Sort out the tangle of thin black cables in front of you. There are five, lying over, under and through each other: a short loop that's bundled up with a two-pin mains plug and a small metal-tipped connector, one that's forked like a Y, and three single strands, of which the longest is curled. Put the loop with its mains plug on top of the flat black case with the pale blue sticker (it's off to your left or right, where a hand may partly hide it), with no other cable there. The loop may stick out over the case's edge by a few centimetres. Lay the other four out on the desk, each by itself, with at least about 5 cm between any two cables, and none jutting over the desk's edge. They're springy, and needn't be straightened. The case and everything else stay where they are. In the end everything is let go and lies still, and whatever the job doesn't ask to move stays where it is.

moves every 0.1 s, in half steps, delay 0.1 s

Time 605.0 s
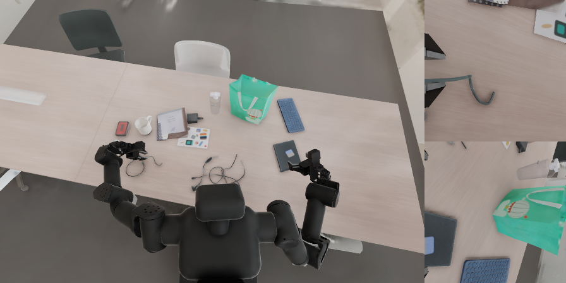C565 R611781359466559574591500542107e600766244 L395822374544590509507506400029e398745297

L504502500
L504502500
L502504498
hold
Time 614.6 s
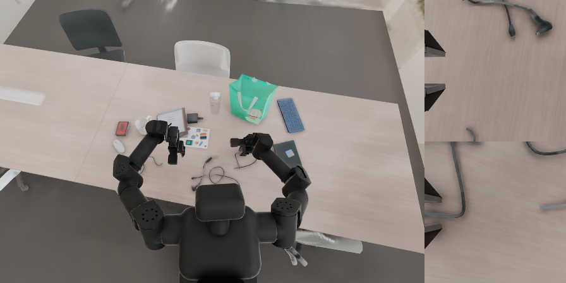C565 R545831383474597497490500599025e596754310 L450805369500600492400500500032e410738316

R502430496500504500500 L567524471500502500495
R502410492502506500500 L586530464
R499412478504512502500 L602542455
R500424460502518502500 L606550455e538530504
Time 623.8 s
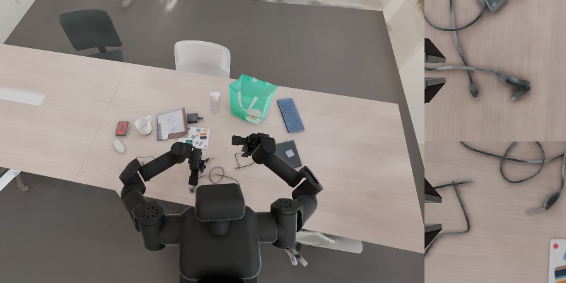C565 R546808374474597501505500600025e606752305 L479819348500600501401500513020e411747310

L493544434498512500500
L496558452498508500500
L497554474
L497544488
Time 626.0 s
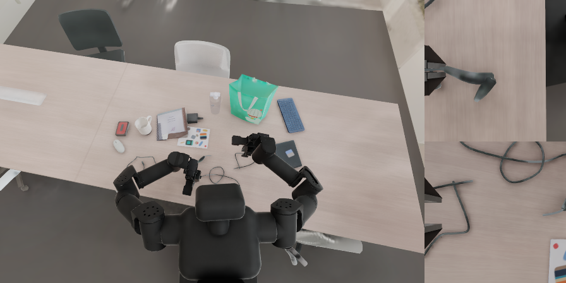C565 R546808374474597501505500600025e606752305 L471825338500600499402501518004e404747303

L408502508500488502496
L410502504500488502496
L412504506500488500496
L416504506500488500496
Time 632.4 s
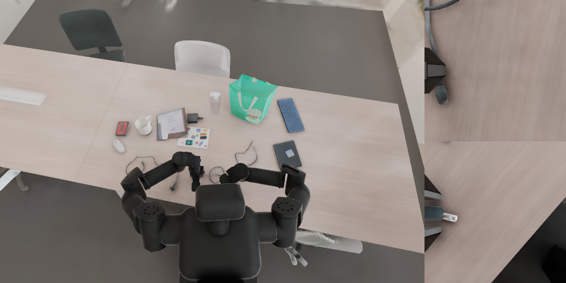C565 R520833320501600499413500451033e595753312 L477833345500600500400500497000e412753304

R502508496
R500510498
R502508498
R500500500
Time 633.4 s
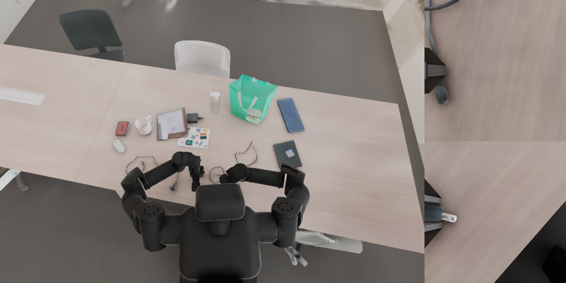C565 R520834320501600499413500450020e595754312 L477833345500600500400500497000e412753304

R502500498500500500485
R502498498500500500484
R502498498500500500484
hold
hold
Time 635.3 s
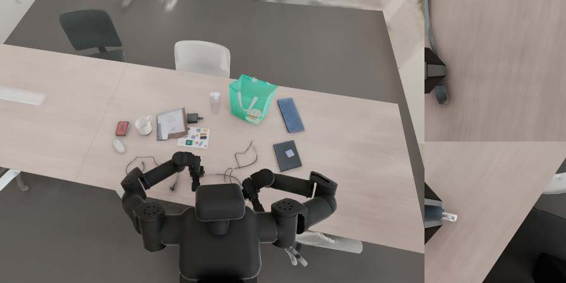C565 R550827312501600498408500462017e622739296 L477833345500600500400500497000e412753304

R572496491500510498490
R572498493500510500490
R572498493500512500490e534458454
R572498491500512498490e530458455
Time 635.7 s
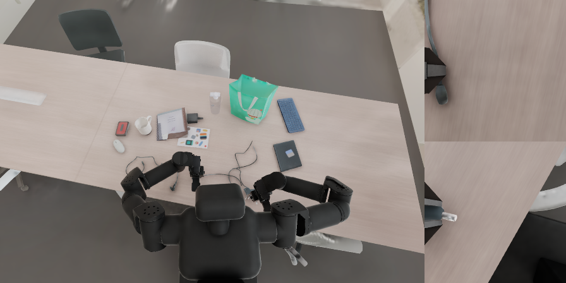C565 R564826310500600499405500469017e630730288 L477833345500600500400500497000e412753304

R558498491500508500490
R548498494500506500490
R524498499
R508500500
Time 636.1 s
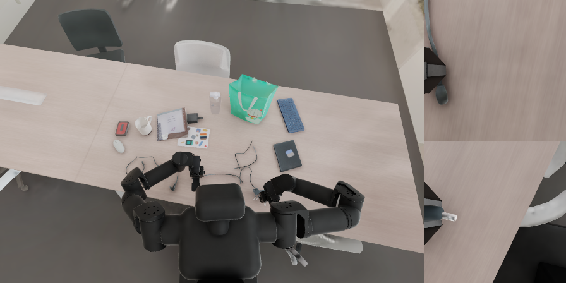C565 R576826309500600498403500475017e634723282 L477833345500600500400500497000e412753304

hold
hold
hold
hold
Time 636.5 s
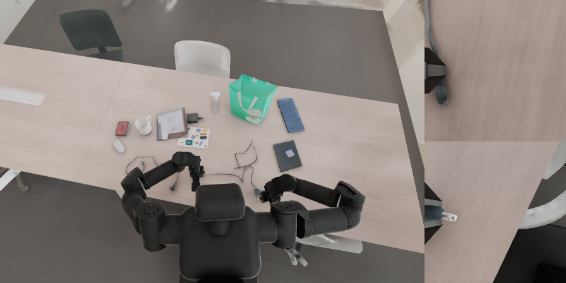C565 R576826309500600498403500475017e634722281 L477833345500600500400500497000e412753304

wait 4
R516488501
R532476503500504500490
R560456505500508498490
R576444507500508498490
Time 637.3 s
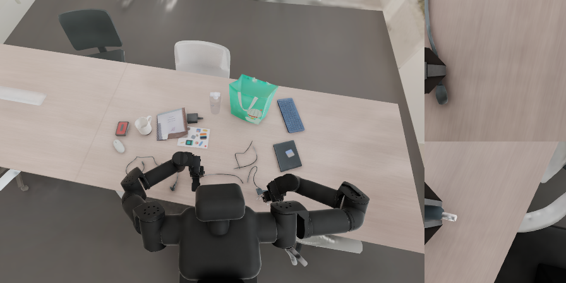C565 R581821308500600497403499477017e636716278 L477833345500600500400500497000e412753304

R593440530502510498490
R598442550502512498490
R592460584504514498490
R575478607504514498490
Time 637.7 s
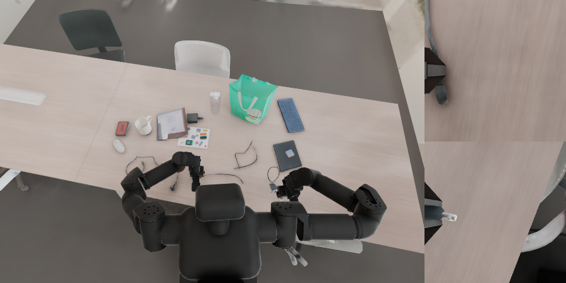C565 R598812315500600497401499483017e638706274 L477833345500600500400500497000e412753304

R559490621502514500490
R552496626502512500490
R550496628502512500490
R550496626502512500490
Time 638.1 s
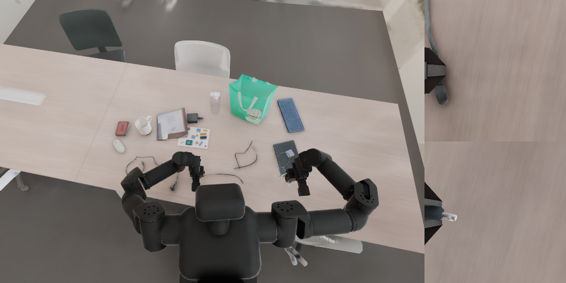C565 R610810337501600497400500491017e635714283 L477833345500600500400500497000e412753304

R545496618504512500490
R539496606502512502490e455540578
R530494581502508502490e461524566
R517494561502508502490
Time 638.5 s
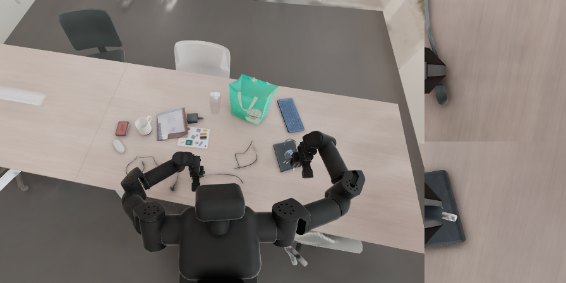C565 R620810359501600498400501498017e628722298 L477833345500600500400500497000e412753304

R511494532
R500498510
hold
hold
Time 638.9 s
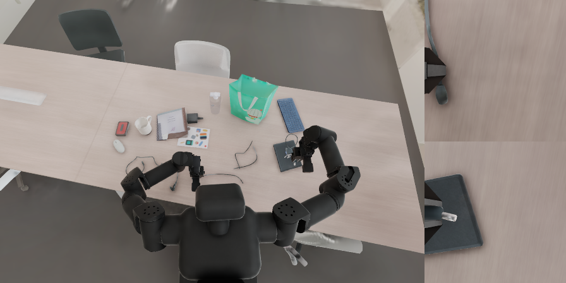C565 R622810364500600499400500501017e624724304 L477833345500600500400500497000e412753304

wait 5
R500518502 L500480498
R500538502 L502458498
R498562500 L535444516
R498576498 L567442531
R498572496 L606462539
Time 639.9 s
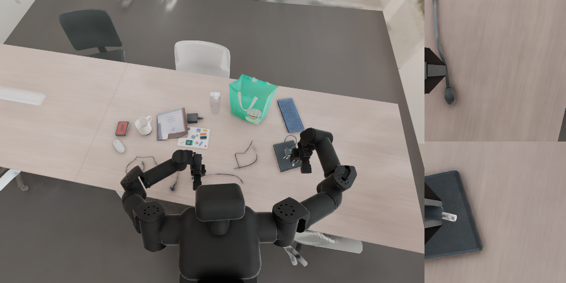C565 R622818365500600499400500501017e623726305 L481825345499600499400499497000e414752307

R498562496 L618486547
R500542498e487506515 L616500543
R500528496e491500512 L604506539
R506510500498498498518 L565520527
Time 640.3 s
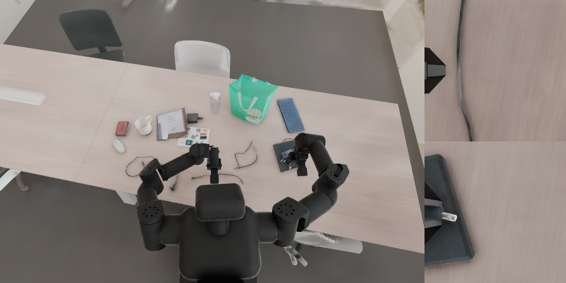C565 R621829365500600498400500501017e620730308 L505823353500600499400500497000e432754316

R502504502498498498518 L535532514
R498500502500500500515 L506524508
L502506502
hold
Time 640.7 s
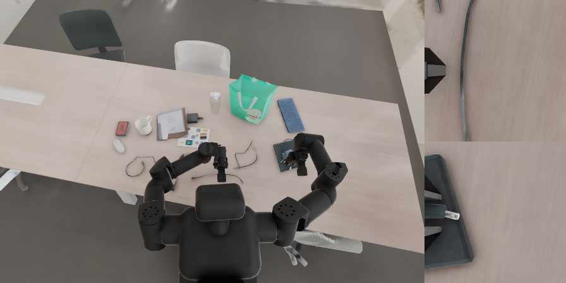C565 R622830365500600498400500500033e619729309 L511828356500600499400500497000e442754318

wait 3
R500474500 L500510502
R500446500 L500524502
R496410492500514500540 L500528500
R489390482498526500540 L500524496
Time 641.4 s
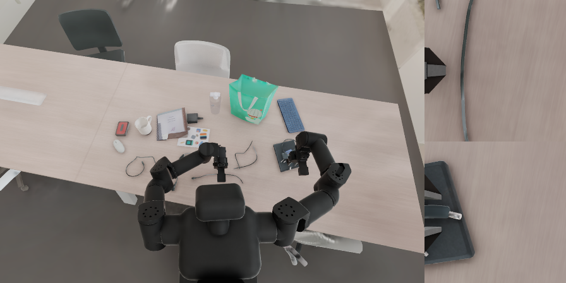C565 R620820364501600497400501505044e623726305 L511831357500600500400500497000e443754318

R489400468494538502540 L500518494
R484418459492546502540 L502514492
R488444458492542500532 L501508484
R494462460492532500519 L503504478
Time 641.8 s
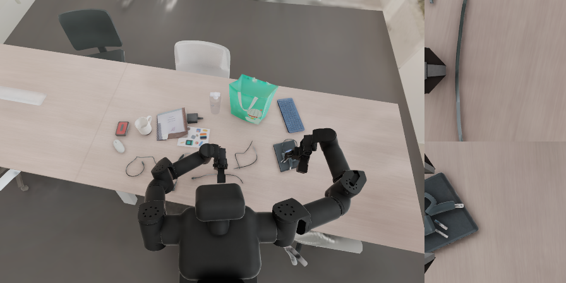C565 R618803359498600494405500530094e629721298 L511833356500600500400500497000e443755318

R495486476496514500506 L501502468
R500500490 L500500462e475508489
R498504496 L500502458e475508487
L498502458
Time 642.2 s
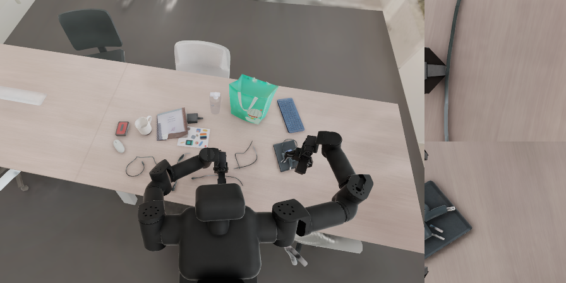C565 R617800355497600492408500540107e632718292 L512833350500600500400500497000e440757315

L500502462
L501502468
L499502480
L498504492
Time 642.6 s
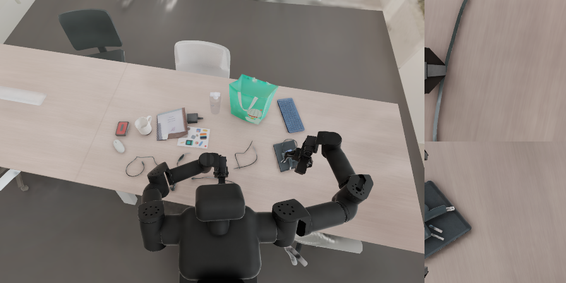C565 R617800355497600492408501540107e632718292 L512833344500600500400500497000e437758313

L498502496
L498502498
L498502498
L498502498
L498502498
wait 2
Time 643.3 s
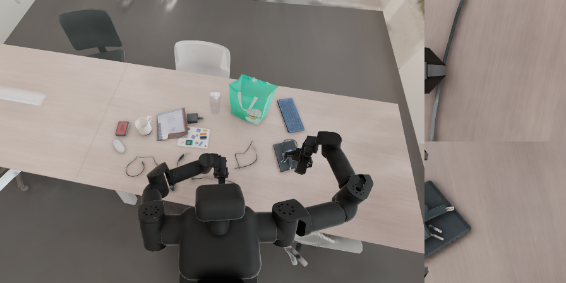C565 R617800355497600492408501540107e632718292 L512833343500600500400500497000e437759313

hold
hold
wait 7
L500478500
L500456500
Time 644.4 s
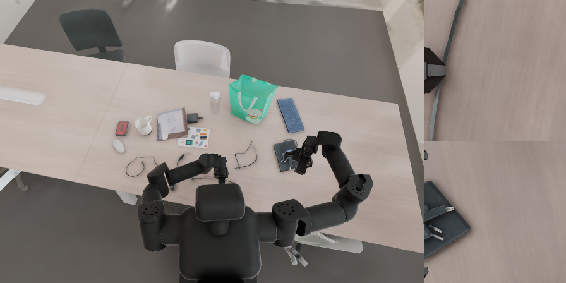C565 R617800355497600492408501540107e632718292 L511833343499600499400499497000e436758313

L488422503502500496540
L470400505504500496540
L436402509504498496540
L416412506504500496540e404448500
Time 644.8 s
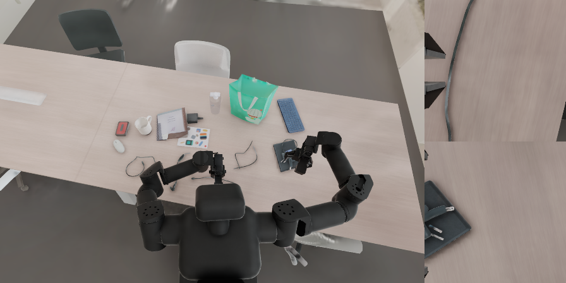C565 R617800355497600492408501540107e632718292 L505819342499600498400499497034e428755312

L396426505504500498540e396436493
L392432505504502500540
L398442503502502498537
L406444506504500498524
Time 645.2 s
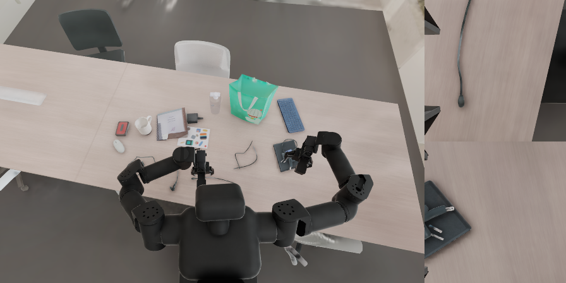C565 R617800355497600492408501540107e632718292 L483805341499600498400499497088e408745309

L430456505504500498511
L452466504e457454486
L480480503e478468497
L496488506
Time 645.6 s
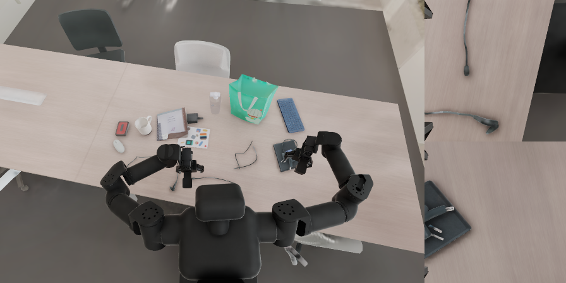C565 R617800355497600492408501540107e632718292 L469799341500600499400500496106e397737304

L508494502
L508494502
L508496502
L508496502
L506496502
L504498502
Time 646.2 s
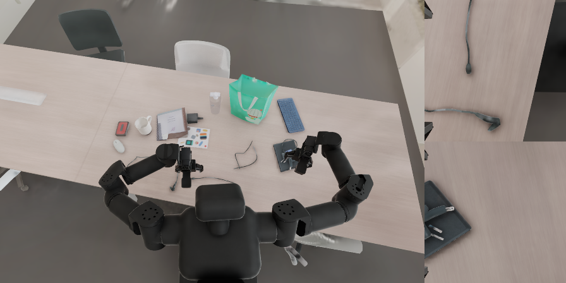C565 R617800355497600492408501540107e632718292 L469798342500600500400500497106e397735304

L502498500
hold
hold
hold
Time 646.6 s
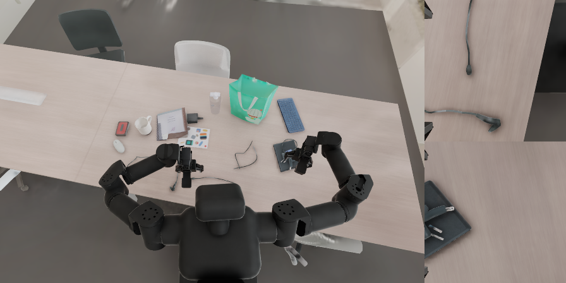C565 R617800355497600492408501540107e632718292 L469798342500600500400500497106e397735304

hold
hold
hold
hold
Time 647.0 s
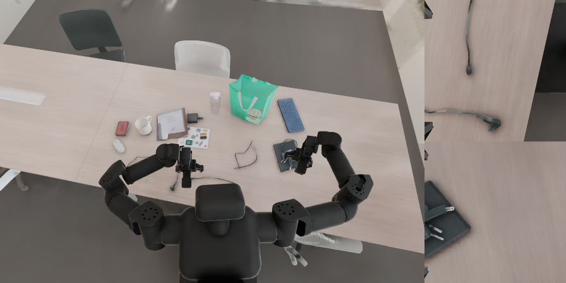C565 R617800355497600492408501540107e632718292 L469798342500600500400500497106e397735304

hold
hold
hold
hold
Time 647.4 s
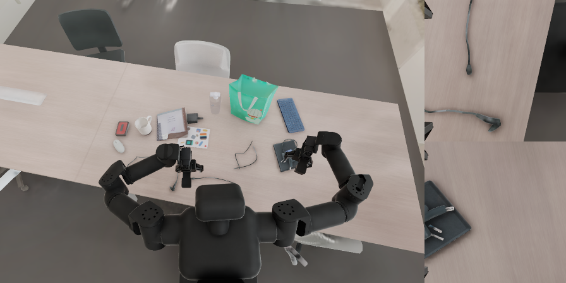C565 R617800355497600492408501540107e632718292 L469798342500600500400500497106e397735304

hold
hold
hold
hold
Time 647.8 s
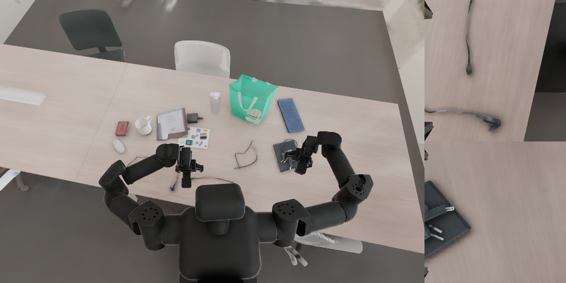C565 R617800355497600492408501540107e632718292 L469798342500600500400500497106e397735304

done
